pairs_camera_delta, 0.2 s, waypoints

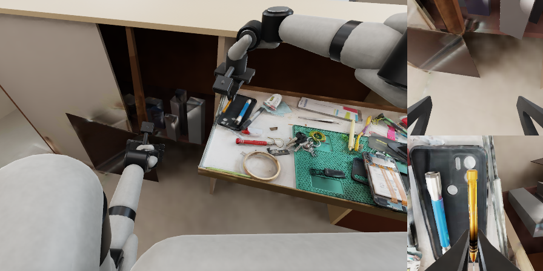R 87 -120 628, -1 70 71, -89 -32 31, 8. L -226 53 809, -14 -8 99, 98 15 15, 89. Base. Camera 419, 1 -70 -71

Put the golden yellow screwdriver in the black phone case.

R: position x=+4 y=+4 z=+13 rotation rx=-1.1 ry=+0.2 rz=+0.6 grip=-8 | L: position x=+0 y=+0 z=+1 rotation rx=+0.1 ry=+0.0 rz=+0.1 | base forward=+0 left=+0 turn_left=-0.1
